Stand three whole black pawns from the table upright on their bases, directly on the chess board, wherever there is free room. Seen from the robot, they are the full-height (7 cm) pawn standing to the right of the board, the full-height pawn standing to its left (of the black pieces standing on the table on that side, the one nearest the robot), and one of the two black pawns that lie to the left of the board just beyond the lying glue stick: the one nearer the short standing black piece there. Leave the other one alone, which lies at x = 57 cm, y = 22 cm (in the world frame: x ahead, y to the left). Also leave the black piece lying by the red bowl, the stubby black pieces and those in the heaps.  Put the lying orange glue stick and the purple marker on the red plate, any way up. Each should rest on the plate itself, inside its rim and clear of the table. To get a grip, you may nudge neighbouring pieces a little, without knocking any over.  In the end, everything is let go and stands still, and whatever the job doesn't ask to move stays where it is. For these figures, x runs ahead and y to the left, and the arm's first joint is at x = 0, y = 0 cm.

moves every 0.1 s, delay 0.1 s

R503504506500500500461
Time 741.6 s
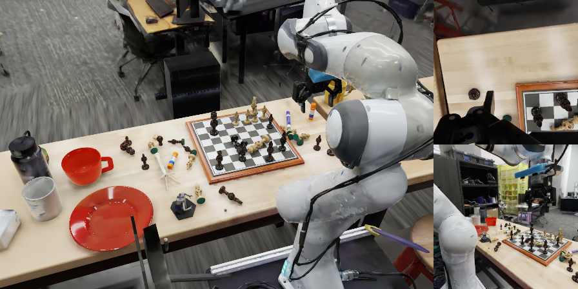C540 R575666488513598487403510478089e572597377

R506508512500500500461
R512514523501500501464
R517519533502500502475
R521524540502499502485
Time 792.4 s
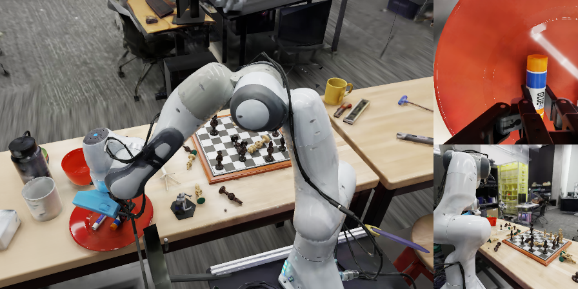C540 R418735436501600500407501538019e519609424

R500502500
hold
hold
hold
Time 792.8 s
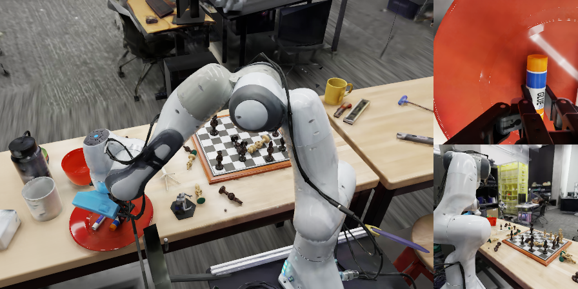C540 R418736436500600500407500538019e519609424

hold
hold
hold
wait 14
R500500500499500500519
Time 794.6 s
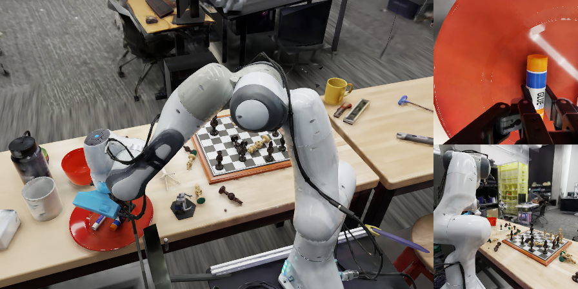C540 R418735436500600500407500538019e519609424

R500500500499500500519
R500500500499500500519
R499500500499500500511
hold
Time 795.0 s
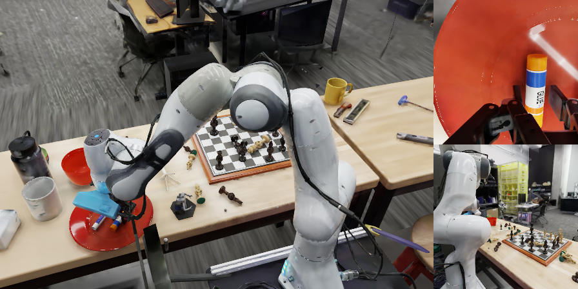C540 R418735436500600500407500538038e519609424

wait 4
R499500498
R499500498
hold
hold
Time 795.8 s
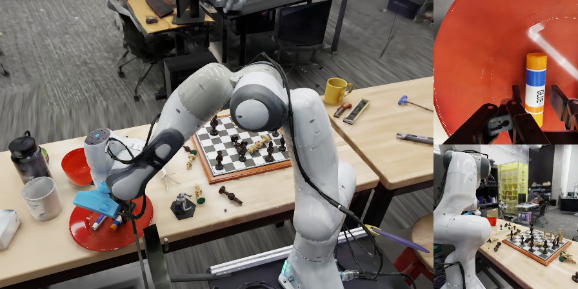C540 R419735436500600500408500538038e519609424

R499492499
R499484500
R502473506501501499500
R505464512
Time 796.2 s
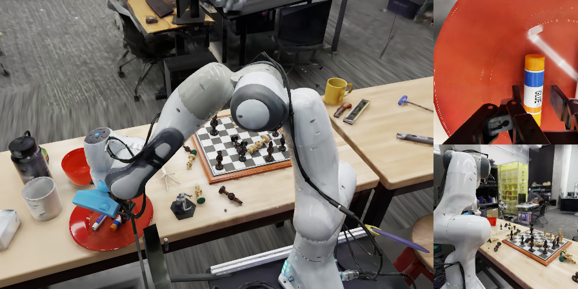C540 R418734436499600499408500538038e520608424

R511462522502505497500
R514463529502507495500
R517469536503511494500
R518475540504513493500
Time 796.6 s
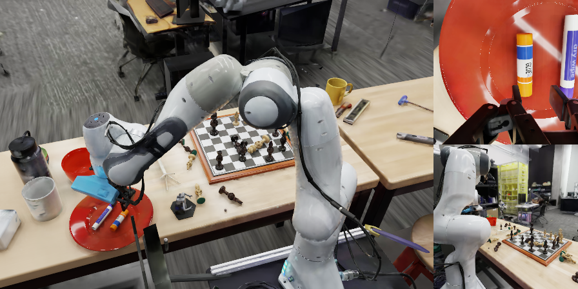C540 R419724442500600501409500542038e524605423

R518482543504515493500
R518486544505517492500
R518489546505517492500
R517491547506517492500
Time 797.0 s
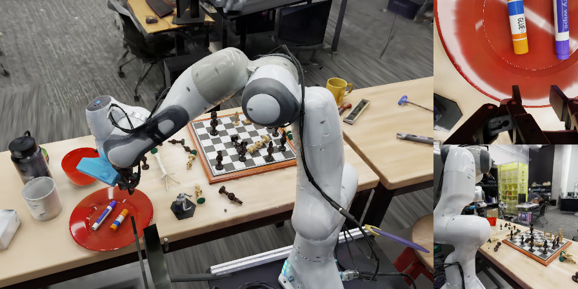C540 R425717456507600503417504555038e527604424

R517493549507517492500
R516495550507517491500
R515497550507517491500
R513500551507517491500
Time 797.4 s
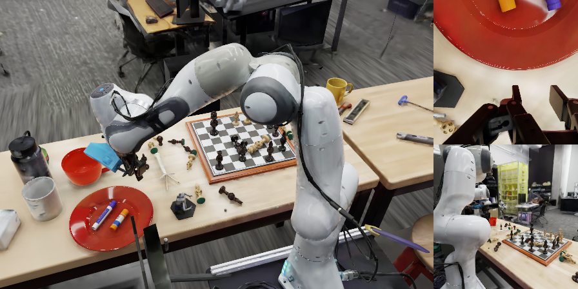C540 R430715467512599505425506566038e527605426

R513502552507517491500
R513503553507517491500
R513503553507517491500
R512503553508517491500
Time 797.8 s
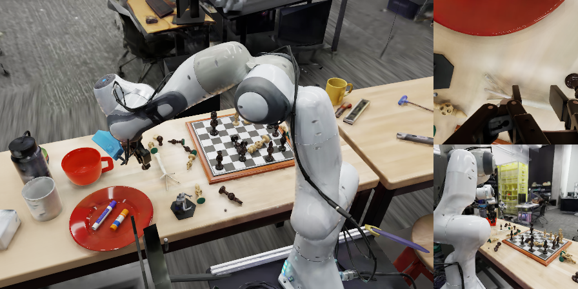C540 R435714480519598506436507577038e525607429

R512503553508517490500
R512503552508517490500
R512504553507517491500
R512504553508517491500
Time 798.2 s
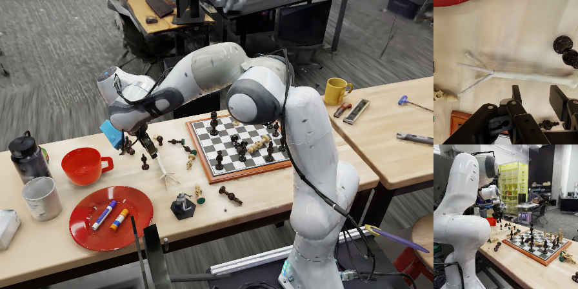C540 R440714493526596507449508586038e522611434

R513504554508517491500
R513504554508517490500
R513504554508517490500
R512504554508517490500
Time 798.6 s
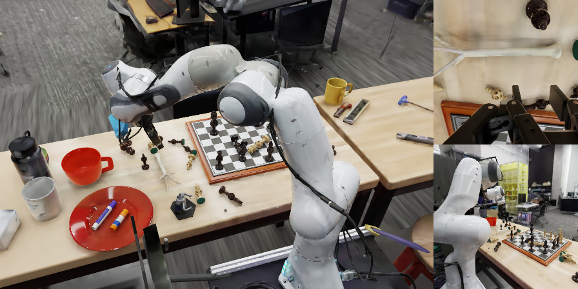C540 R446715509534594506465507593038e518617440

R512505554508517490500
R511506552508517491500
R507505540507513492500
R506505536506510493500
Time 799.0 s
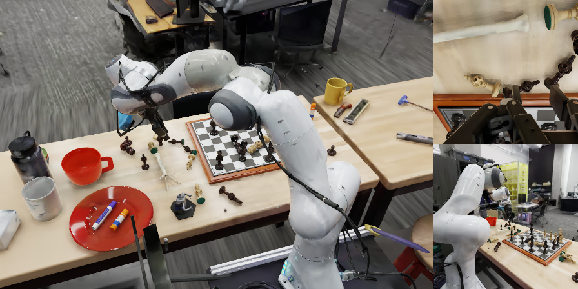C540 R450716522540591504479505598038e514625445

R505504532506509493500
R505503529506508494500
R505504527505507494500
R504504524505505495500
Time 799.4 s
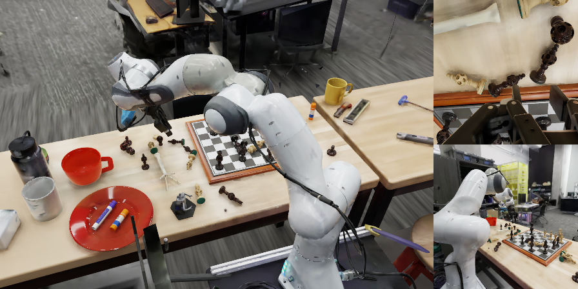C540 R452717528543590503485504599038e511631449

R504504521504504495500
R504504519504503496500
R503502515504503496500
R503503514504502496500
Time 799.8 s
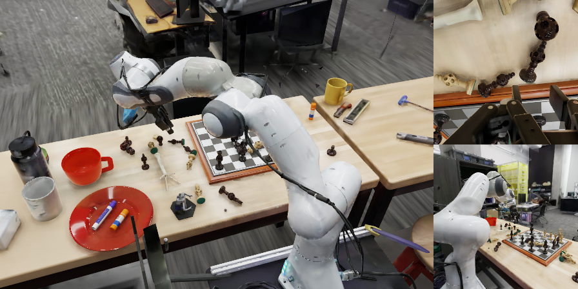C540 R452718532543590503488503599038e510636451

R504504513503502496500
R504505512503502496500
R504505511503502496500
R504503509503501496500
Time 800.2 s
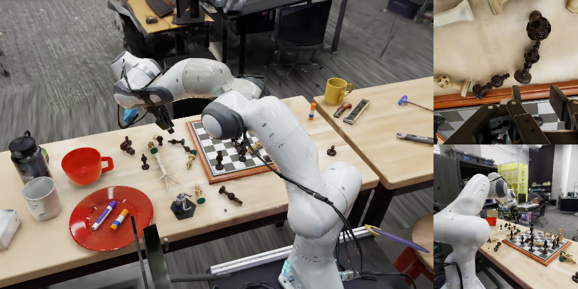C540 R453719534544590503489502599038e510638452

R503502507503501496500
R503500506503501496500
R503499506503501496500
R503499506503501496500
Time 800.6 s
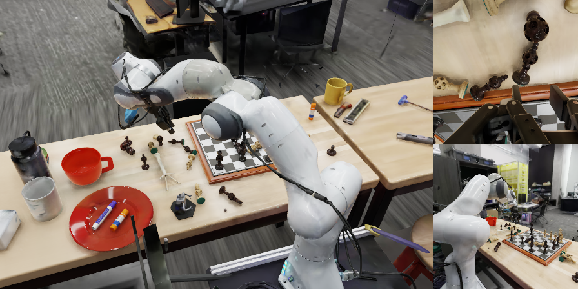C540 R453720535544590503489502599038e509639453

R502500506503501496500
R501501504502501497500
hold
hold
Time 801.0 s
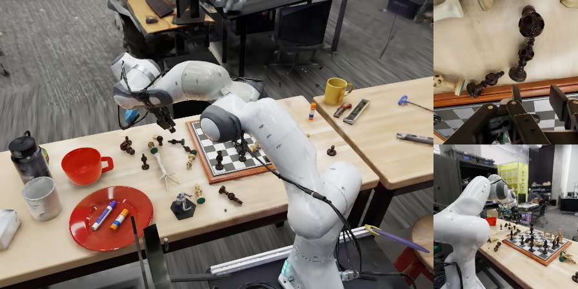C540 R454720536547588504489501599038e509641453

hold
R500498499
R501498499
hold
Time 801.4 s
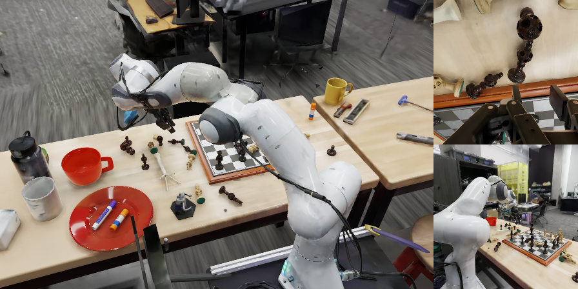C540 R453720536547588505490500599038e508642453

hold
hold
hold
hold
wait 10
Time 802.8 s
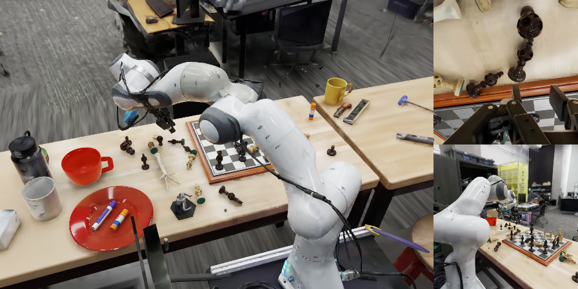C540 R454720536547588504490500599038e508642453

hold
hold
hold
R498501501
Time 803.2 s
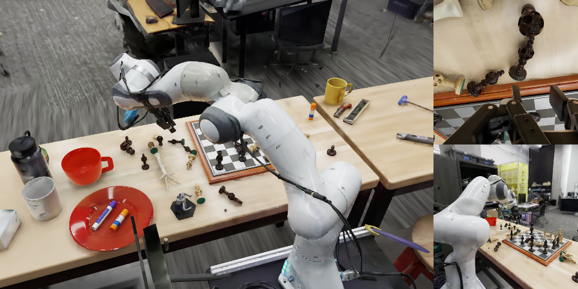C540 R454720536547588504490501599038e508641453

R500509500501499499500
R501516500501498498500
R501525500501497496500
R501529501502497495500
R499528503503497495500
R497527505503497496500
